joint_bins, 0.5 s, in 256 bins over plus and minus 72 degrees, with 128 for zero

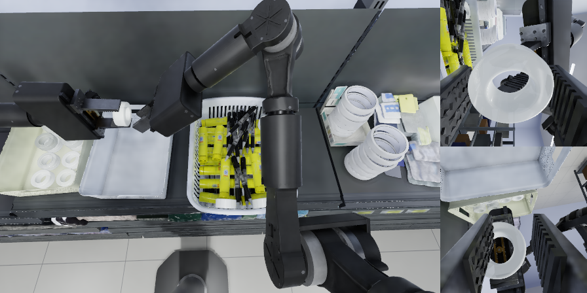R joints -62 98 90 -90 49 113 122, 490 -36 207, -12 77 -62, -98 0 19, 27. L joints -105 -96 113 -93 -83 68 -21, 504 13 210, 0 -100 0, 1 0 100, 49. Camera 256 -177 554, 45 -3 -89, -3 -100 2

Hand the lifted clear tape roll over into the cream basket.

149 112 109 132 109 147 131 165 117 154 139 101 153 144 83 120
